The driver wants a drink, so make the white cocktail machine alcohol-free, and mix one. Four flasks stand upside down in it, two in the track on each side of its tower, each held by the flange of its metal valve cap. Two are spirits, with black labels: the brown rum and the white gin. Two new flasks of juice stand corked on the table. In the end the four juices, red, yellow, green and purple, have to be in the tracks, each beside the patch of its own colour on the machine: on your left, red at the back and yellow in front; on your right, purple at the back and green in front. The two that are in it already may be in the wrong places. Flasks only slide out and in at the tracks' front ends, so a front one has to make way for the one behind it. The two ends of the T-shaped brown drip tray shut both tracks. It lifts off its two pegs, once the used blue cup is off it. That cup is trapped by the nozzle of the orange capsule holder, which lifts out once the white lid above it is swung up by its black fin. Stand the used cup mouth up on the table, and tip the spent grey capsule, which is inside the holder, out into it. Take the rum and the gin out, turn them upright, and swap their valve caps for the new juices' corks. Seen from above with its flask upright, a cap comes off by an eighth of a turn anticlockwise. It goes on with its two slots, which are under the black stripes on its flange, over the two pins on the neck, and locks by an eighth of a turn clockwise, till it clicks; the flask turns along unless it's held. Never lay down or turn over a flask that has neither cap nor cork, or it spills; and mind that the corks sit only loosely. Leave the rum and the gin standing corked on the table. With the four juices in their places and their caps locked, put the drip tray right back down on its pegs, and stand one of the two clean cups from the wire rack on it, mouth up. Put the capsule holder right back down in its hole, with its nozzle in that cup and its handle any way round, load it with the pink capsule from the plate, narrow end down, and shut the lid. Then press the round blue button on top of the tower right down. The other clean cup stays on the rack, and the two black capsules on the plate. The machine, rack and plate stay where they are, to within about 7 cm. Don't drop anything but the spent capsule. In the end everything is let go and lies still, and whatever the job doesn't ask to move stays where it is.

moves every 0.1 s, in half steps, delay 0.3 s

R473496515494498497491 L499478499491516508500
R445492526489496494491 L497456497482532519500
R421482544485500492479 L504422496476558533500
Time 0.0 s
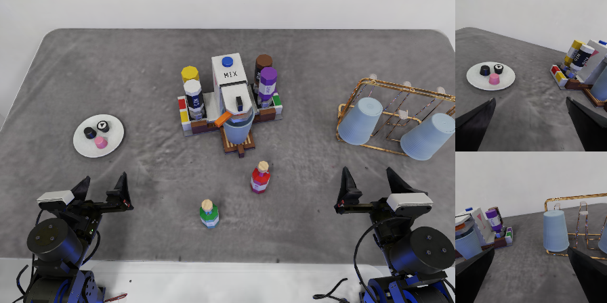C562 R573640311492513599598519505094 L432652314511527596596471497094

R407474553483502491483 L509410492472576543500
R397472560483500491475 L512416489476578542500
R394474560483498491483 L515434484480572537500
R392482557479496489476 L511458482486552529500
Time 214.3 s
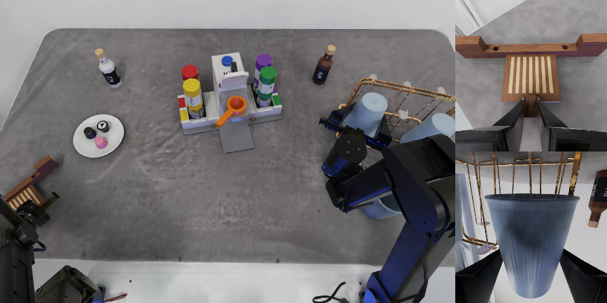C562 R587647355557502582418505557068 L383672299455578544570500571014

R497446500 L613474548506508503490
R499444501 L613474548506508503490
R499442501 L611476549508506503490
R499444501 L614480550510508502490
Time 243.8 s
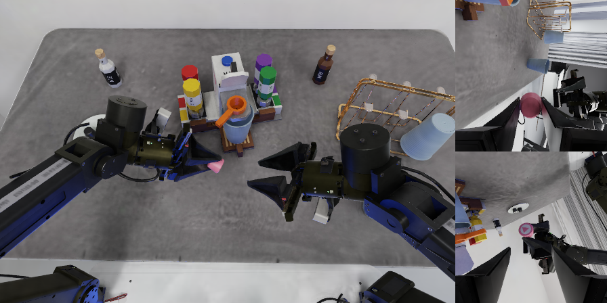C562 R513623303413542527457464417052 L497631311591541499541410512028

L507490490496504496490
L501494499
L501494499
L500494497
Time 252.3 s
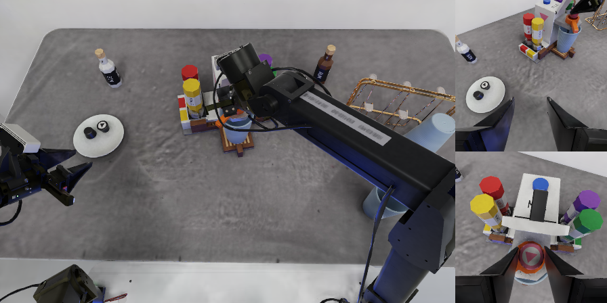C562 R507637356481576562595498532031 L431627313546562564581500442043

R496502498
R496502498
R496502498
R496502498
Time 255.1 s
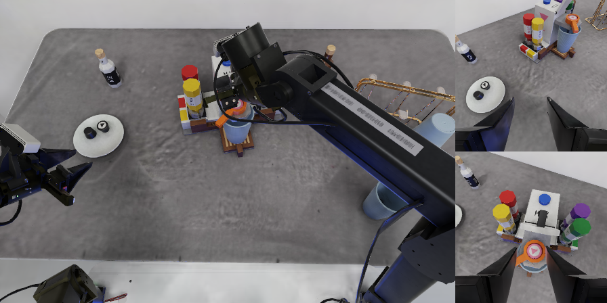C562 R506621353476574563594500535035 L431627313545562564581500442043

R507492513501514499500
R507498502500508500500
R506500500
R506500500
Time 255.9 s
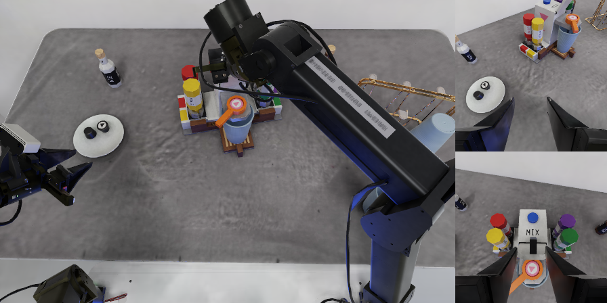C562 R505615360486573567598501518034 L431627313545562564581500442043

hold
hold
R499516514
R496530528500500497500
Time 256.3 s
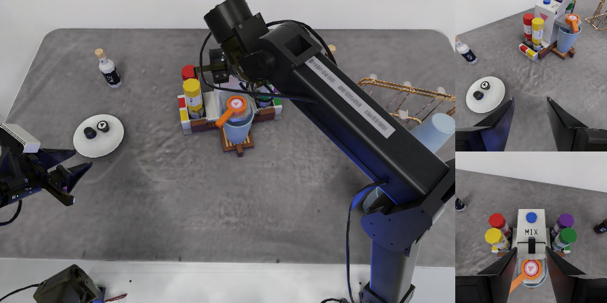C562 R506615360488573567598501517034 L431627313545562564581500442043

R492536535
R492532532
R492512518
R493504507
R493500501500496503466
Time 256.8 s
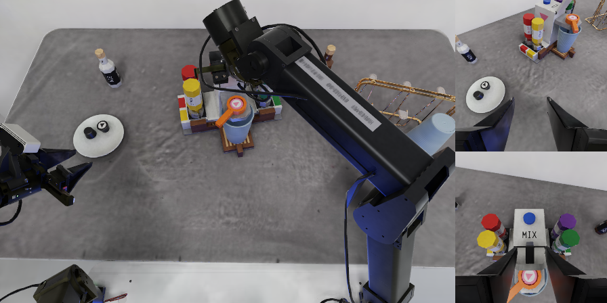C562 R506621364490574567599499516034 L431627313545562564581500442043

R494500500500496503466
R494498500501498501481
R499498501500498500490
R500498503500500500490
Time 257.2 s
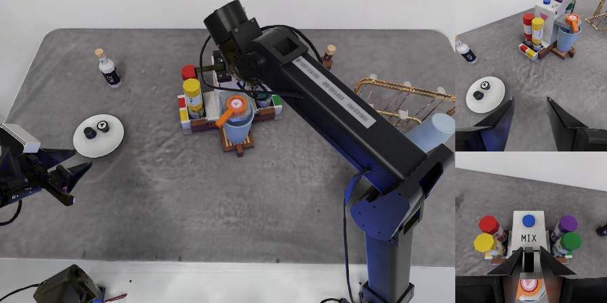C562 R505622366489573567599500516015 L431627313545562564581500442043

R499500501500500500490
hold
hold
R503506483507500502490
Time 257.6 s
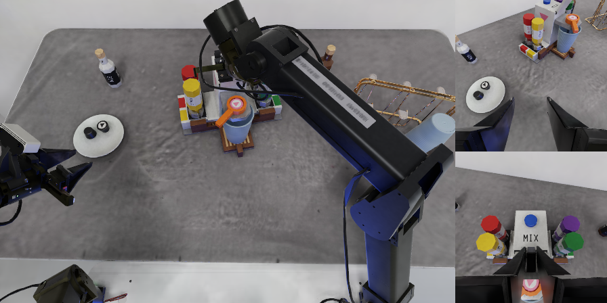C562 R505622366488573567599500517011 L431627313545562564581500442043

R507512463513500502490
R509522451515500502490
R509532442513500502490
R509544445510500502490
R508552449510500502490
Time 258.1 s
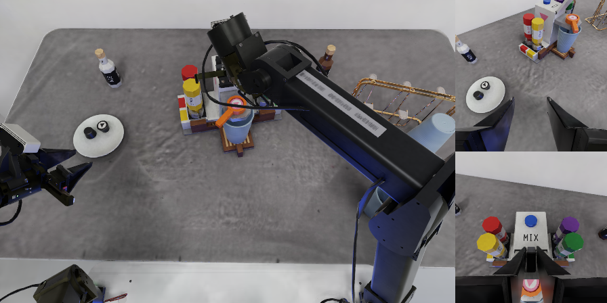C562 R505623363487567573598500517011 L431627313545562564581500442043

R506554459507500502490
R504554469503500500490
R504554475499500499490
R504558475497498497490
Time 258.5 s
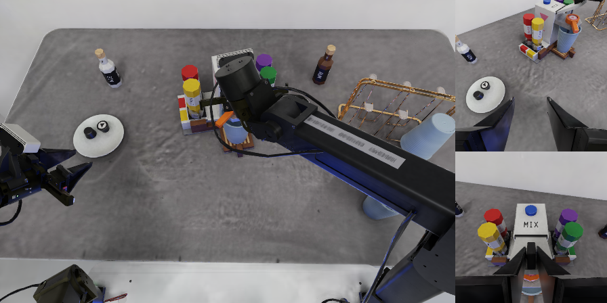C562 R507628356485556581599501517011 L431627313545562564581500442043

R504552477493498495490
R502546482488498492490
R502542485486498494490
R503540483486498494490
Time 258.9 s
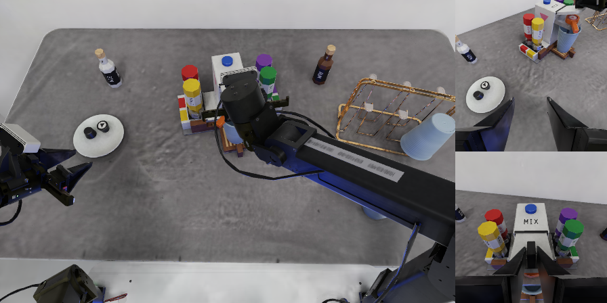C562 R507630354484548586599503517011 L431627313545562564581500442043

R502540485486498494520
R502542485486498494520
R502524490492498497514
R494488500
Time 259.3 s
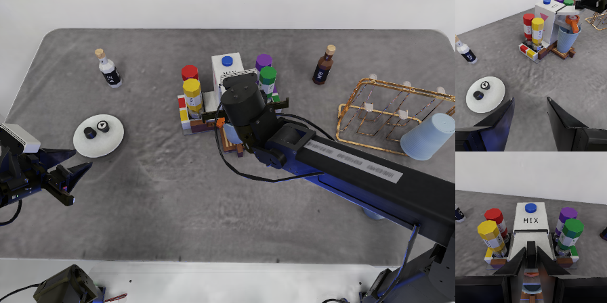C562 R507631353484548586599502517011 L431627313545562564581500442043

R496488501
R497490503
R497490503
R497490503
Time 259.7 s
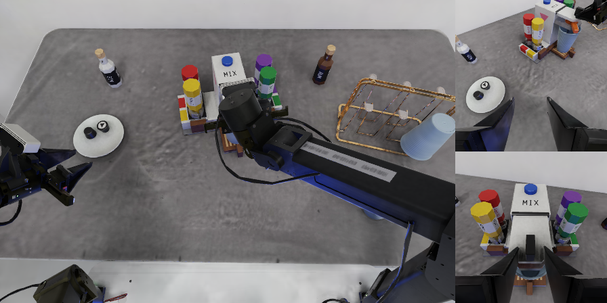C562 R508638351486556582598500518029 L431627313545562564581500442043

R498492504
R499494501
hold
hold
hold
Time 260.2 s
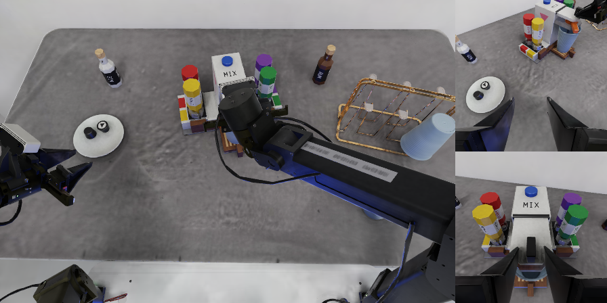C562 R508637351485555582598500518029 L431627313545562564581500442043

hold
R501484501
R501466501
R501464499
R503474497
R498492524493498495494
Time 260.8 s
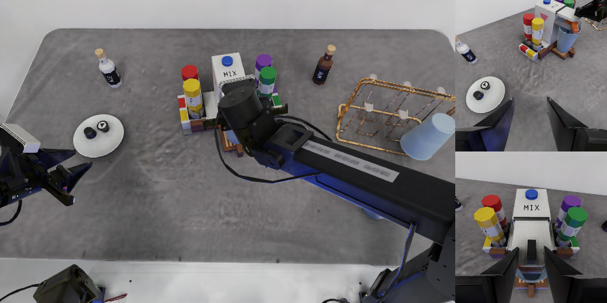C562 R507635351485554583598501518029 L431627313545562564581500442043

R492500551489494494494
R488510582483488494484
R484514600479484492487
R485516593481482491482
